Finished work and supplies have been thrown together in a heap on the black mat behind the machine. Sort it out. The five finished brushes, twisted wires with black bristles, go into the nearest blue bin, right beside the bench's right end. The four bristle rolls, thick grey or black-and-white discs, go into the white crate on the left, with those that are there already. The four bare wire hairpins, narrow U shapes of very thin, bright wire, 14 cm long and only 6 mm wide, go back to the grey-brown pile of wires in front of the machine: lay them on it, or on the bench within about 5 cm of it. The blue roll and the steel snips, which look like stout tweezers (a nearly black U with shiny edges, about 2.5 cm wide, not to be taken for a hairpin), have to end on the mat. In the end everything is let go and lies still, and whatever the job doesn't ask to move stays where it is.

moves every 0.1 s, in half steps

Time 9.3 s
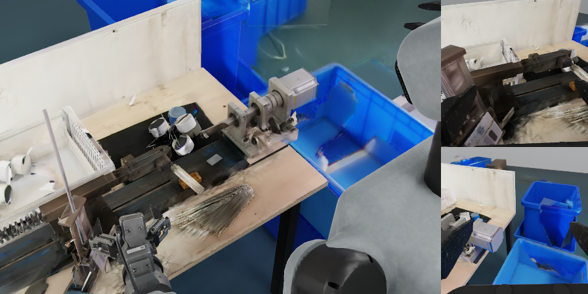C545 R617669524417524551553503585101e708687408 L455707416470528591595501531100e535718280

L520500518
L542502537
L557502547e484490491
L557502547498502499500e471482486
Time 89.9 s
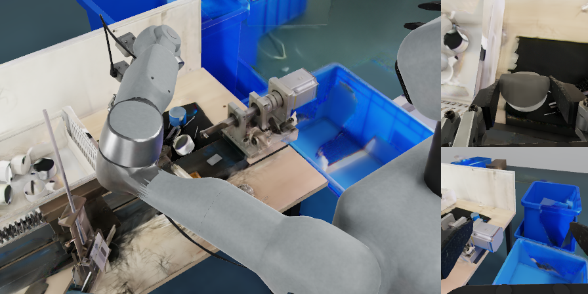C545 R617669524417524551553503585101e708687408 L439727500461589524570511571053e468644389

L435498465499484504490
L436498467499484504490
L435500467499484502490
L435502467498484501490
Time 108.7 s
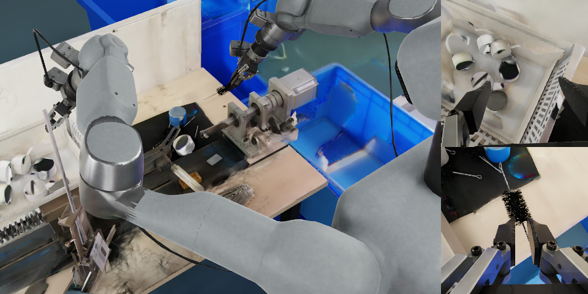C545 R514741549447585500500500600016e612647487 L403719490448582525544500590073e462646381

R555518547500512500490
R553520542500512500490
R554520544502512501490
R556522545502512501490
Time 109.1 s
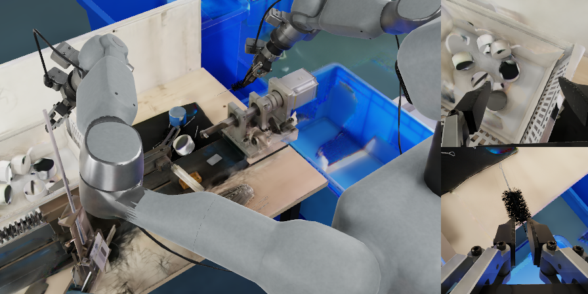C545 R525745558448585505508499600016e617649488 L403719490448582525544500590073e462646381

R555524542502512501490
R557526541502512501490
R558530539501512502490
R557534535501512502490
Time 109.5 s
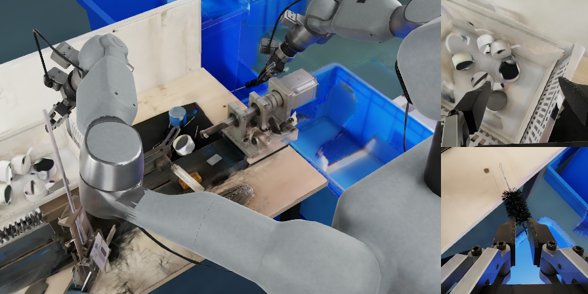C545 R536751565447584510515498599016e622653488 L403719490448582525544500590073e462646381

R558536531502512501490
R555538526502512501490
R554540522500512500490
R552546515500512500490
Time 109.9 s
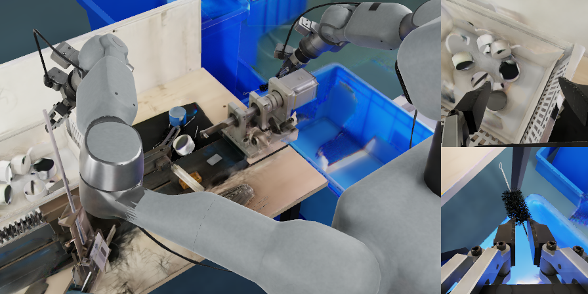C545 R547759570448584515523497597016e628656488 L403719490448582525544500590073e462646381

R550548514501512502490
R550552506499512502490
R549554502500512500490
R542554497502510501490
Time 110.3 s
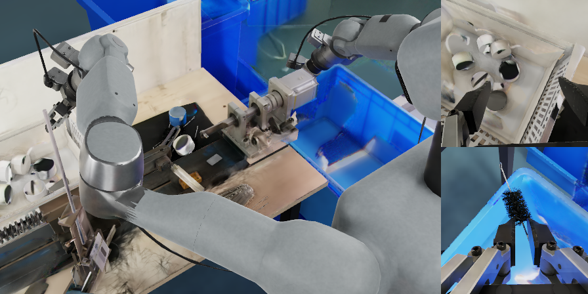C545 R558769572449584521532496595016e633661488 L403719490448582525544500590073e462646381

R541556495499510502490
R543558489499512502490
R542558491502512501490
R538560484500510500490
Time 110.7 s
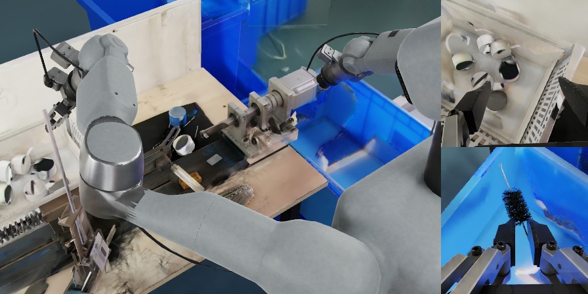C545 R566781571451583525539495592016e638665487 L403719490448582525544500590073e462646381

R534560483499510502490
R534562483499512502490
R536562481500512500490
R533562478500510500490
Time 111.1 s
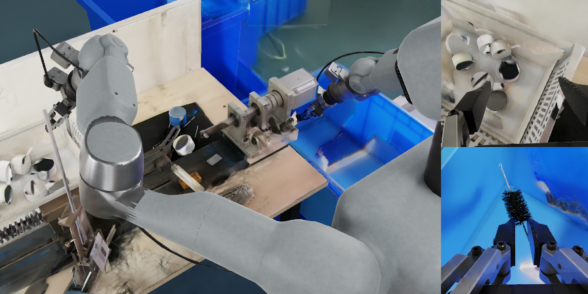C545 R573793567452583530546495589016e641671486 L403719490448582525544500590073e462646381

R533562478500512500490
R532562476500512500490
R530562475499510502490
R530562475501512502490
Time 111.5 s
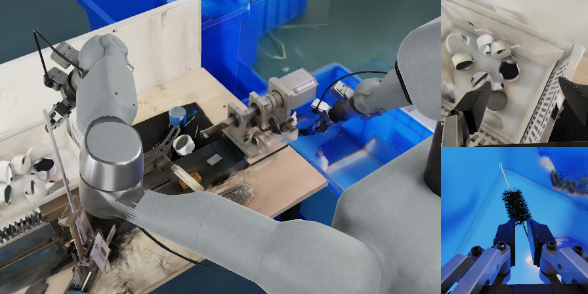C545 R578805563454582534553494585016e643677484 L403719490448582525544500590073e462646381

R533564478502512501490
R529564473500512500490
R526562474500512500490
R522562475500510500490
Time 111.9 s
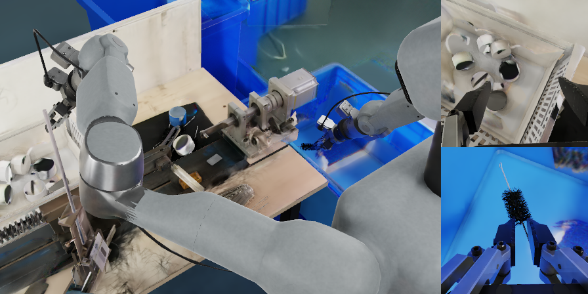C545 R584818557457582538559494580016e643685482 L403719490448582525544500590073e462646381

R525562476502510501490
R525562476502512501490
R526564474500512500490
R522564475500506500490
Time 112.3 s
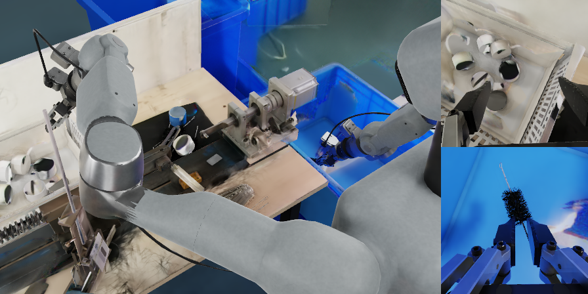C545 R588830552459581542565494576016e642693478 L403719490448582525544500590073e462646381

R523564477
R518538488
R515532492
R512534493
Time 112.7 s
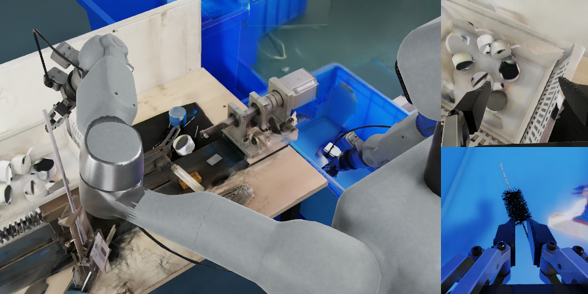C545 R591839549459581542565494576016e639700475 L403719490448582525544500590073e462646381

R513540483
R510522493
R508516500
R504518501
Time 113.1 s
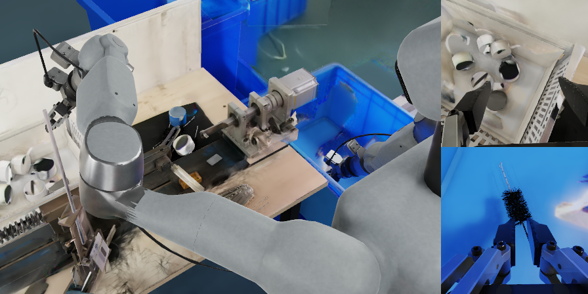C545 R593844547459581542565494576016e637706472 L403719490448582525544500590073e462646381

R504522495
R504516499
R506514502
R506512502
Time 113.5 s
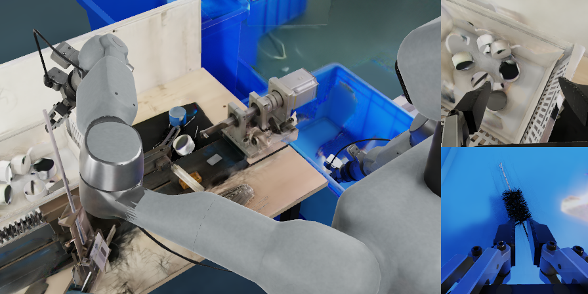C545 R593848546459581542565494576016e635710469 L403719490448582525544500590073e462646381

R504512499
R504512499
R502508501
hold
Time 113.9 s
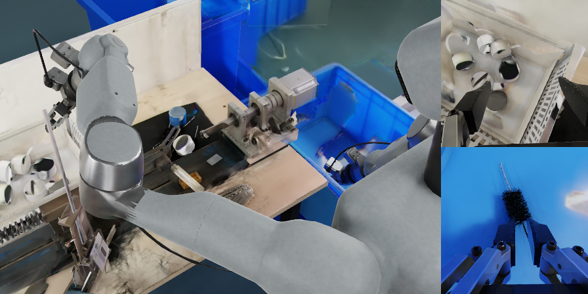C545 R593850545459581542565493576016e634712467 L403719490448582525544500590073e462646381

R501498504
hold
hold
R501498502500502500521
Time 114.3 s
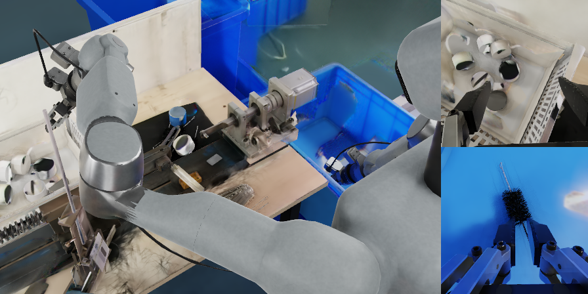C545 R594850545460581542565494575017e634712467 L403719490448582525544500590073e462646381

R502498501500502500521
R502490501500500500517
R501482502500500500505
R499442504
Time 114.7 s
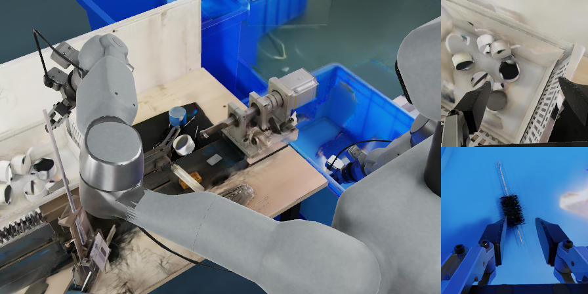C545 R594847546460581542566493575035e637707470 L403719490448582525544500590073e462646381

R494406500
R484388506
R471392500
R467394507497502503507
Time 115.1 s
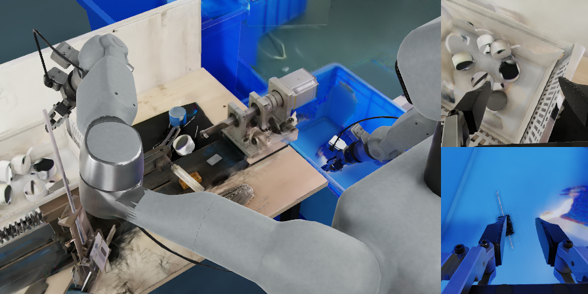C545 R594828548460581543566493575035e648689479 L403719490448582525544500590073e462646381

R470392517497504503507
R471392521497502503509
R472392525497502503506
R474392526497502503508
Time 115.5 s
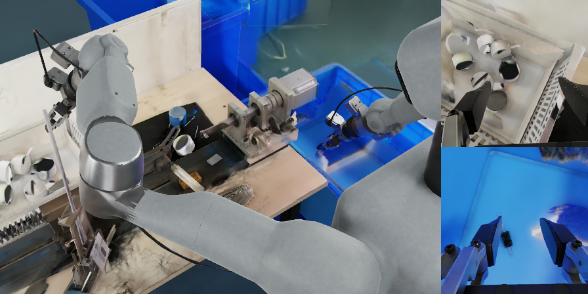C545 R589804553460582541569496573046e656673481 L403719490448582525544500590073e462646381

R471390527499502504506
R471390527499502502507
R471390527499502502505
R471388529499502504507
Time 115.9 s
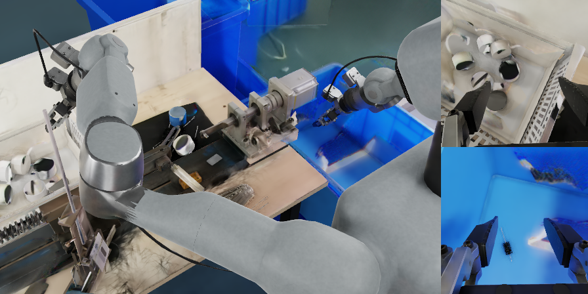C545 R584783559460582541570498572054e662662481 L403719490448582525544500590073e462646381

R475390530499502504505
R475388530499504502508
R473388528499504502506
R471388529499502504508
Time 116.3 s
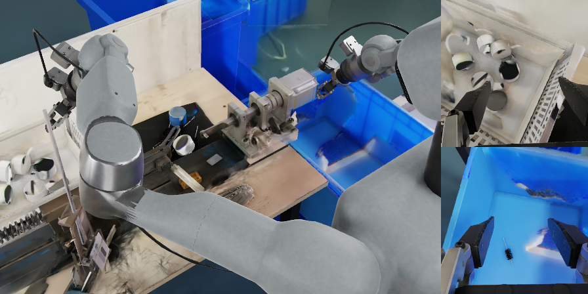C545 R579762564460583540572500570062e664654480 L403719490448582525544500590073e462646381

R477390531499502504505
R478390533499504502507
R480388534499504502505
R476388533499502502507
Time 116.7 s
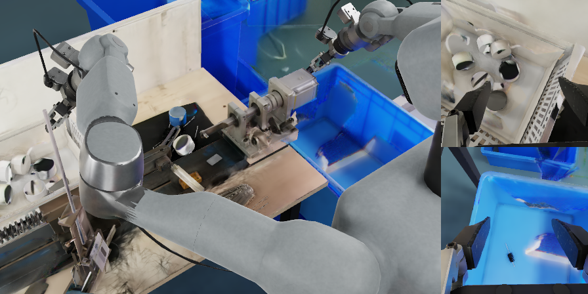C545 R575740570461583539573502568070e664648479 L403719490448582525544500590073e462646381

R476388533499504502505
R485432523e482460503
R495474511e489472501
R508504500
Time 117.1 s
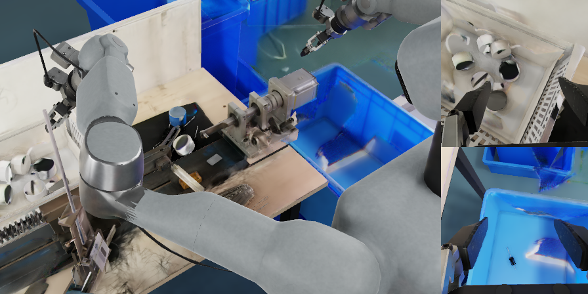C545 R573729573460583540574503567074e661642480 L403719490448582525544500590073e462646381

hold
hold
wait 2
L516506509499502498500e503506505
L561524528499506489500e507522519
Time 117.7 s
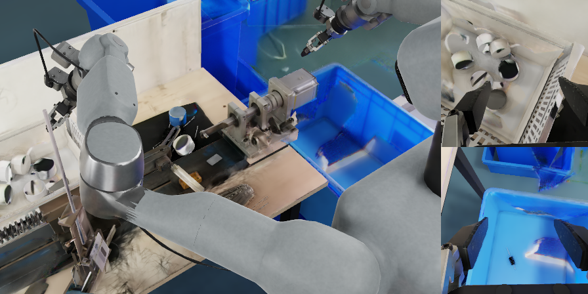C545 R573729573461583540574503567074e661642480 L406720491450583525544500590073e463648382

L620548553498510477500e515544533
L674568570498514464500e524564548
L702574572498514456500e531578552
L710570559499514454500e536586548
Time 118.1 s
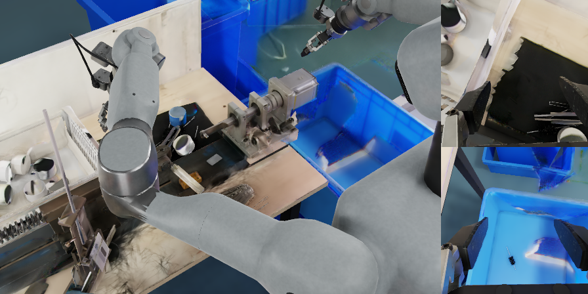C545 R573729573461583540574503567074e661642480 L440733503474593527550490586073e468660390

L703560545499514452500e539586540
L681546530498514456500e538578534
L638532518498510464500e534562526
L585518509498506477500e523540515
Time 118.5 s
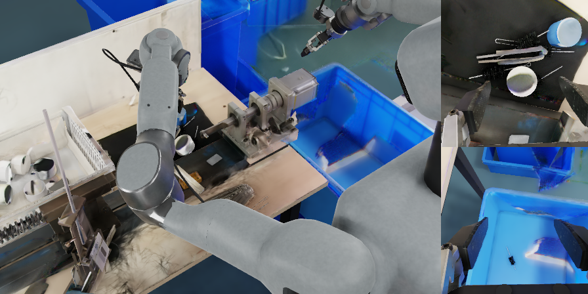C545 R573729573461583540574503567074e661642480 L473742509503597526553477581073e474674396

L532508503498502491500e509516507
L508502500
hold
L504500501
L504500501
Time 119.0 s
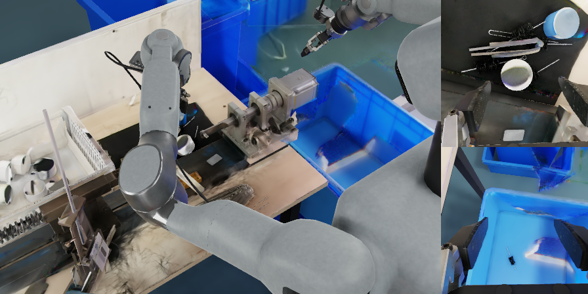C545 R573729573461583540574503567074e661642480 L475742509505597525553476581073e475675397

L504500501
hold
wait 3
L505520497
L508540494
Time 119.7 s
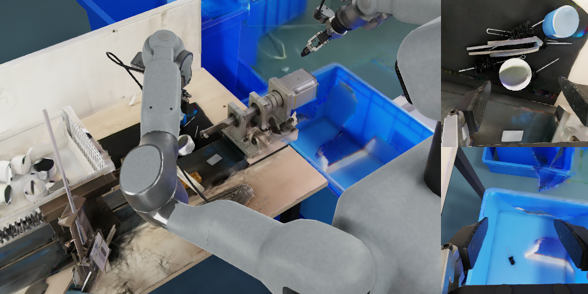C545 R573729573461583540574503567074e661642480 L477744509505597526553476581073e476676397

L511554491
L509554490
L505548497
L501542502
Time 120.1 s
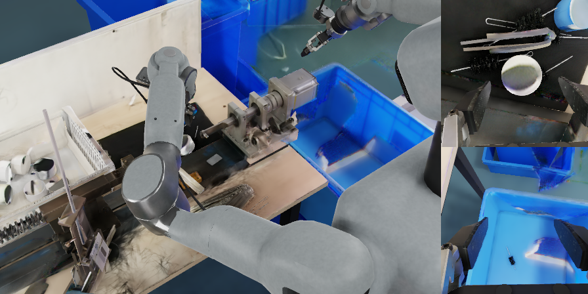C545 R573729573461583540574503567074e661642480 L478754508505597526553476581073e476680396

L501534504
L503528505e501498502
L501522502e501496502
L496516501
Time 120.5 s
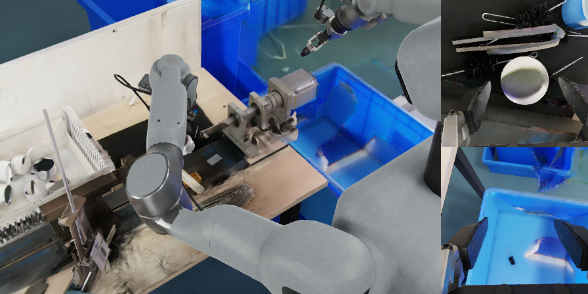C545 R573729573461583540574503567074e661642480 L479759509505597525553476581073e477681397

L499512504
L501514504
L501518502
L499514502
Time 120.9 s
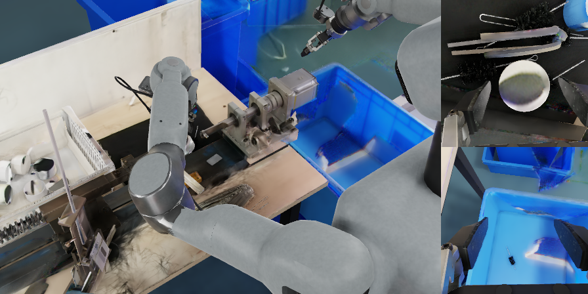C545 R573729573461583540574503567074e661642480 L479762510505597525553476582073e478681398

L500508500500500500460
L500504500500500500460
L500504500500500500460
L500502500500500500460
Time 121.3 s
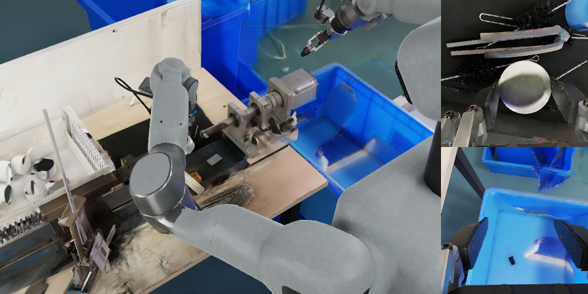C545 R573729573461583540574503567074e661642480 L479762510505597525552476582053e478682398

L500502500500502500460
L500502500500502500460
hold
L500482500
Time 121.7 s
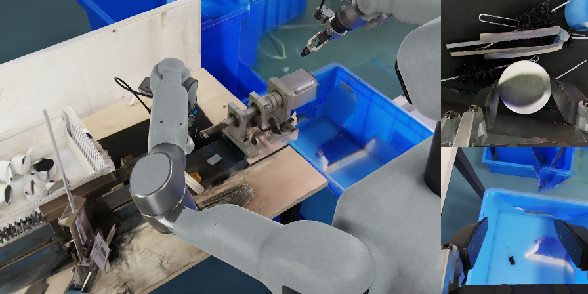C545 R573729573461583540574503567074e661642480 L479762510505597525553476581053e478681398

L501462498
L493432502504500501490
L482414505
L465406498505498505490
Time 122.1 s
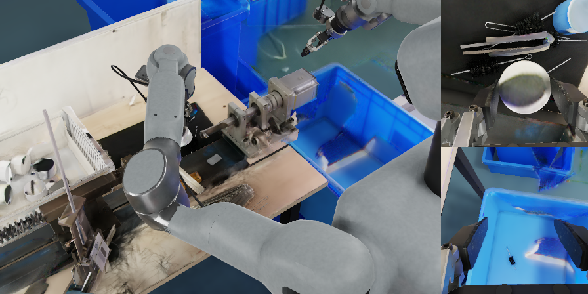C545 R573729573461583540574503567074e661642480 L476751509504597526553476581053e475677396

L453402491506498508490
L446400485507498506490
L446400485505498505490
L469436493
